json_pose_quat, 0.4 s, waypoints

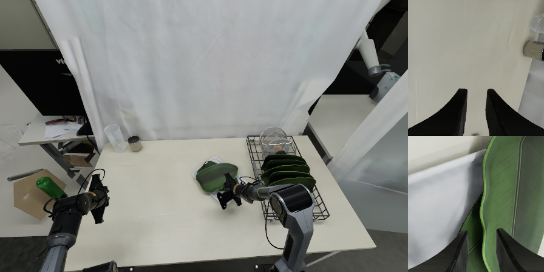R 374 -153 49, 54 28 -80, 70 38 60, 27. L 243 346 237, 57 11 -82, 80 14 58, 19. Camera -98 -7 913, 70 -3 -72, -2 -100 3
{"right": {"position": [0.374, -0.153, 0.049], "rotation": [0.169, 0.486, 0.814, 0.270], "gripper": 0.027}, "left": {"position": [0.243, 0.346, 0.237], "rotation": [0.192, 0.611, 0.731, 0.236], "gripper": 0.019}}

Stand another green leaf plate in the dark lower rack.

{"right": {"position": [0.390, -0.148, 0.033], "rotation": [0.169, 0.486, 0.810, 0.282]}}
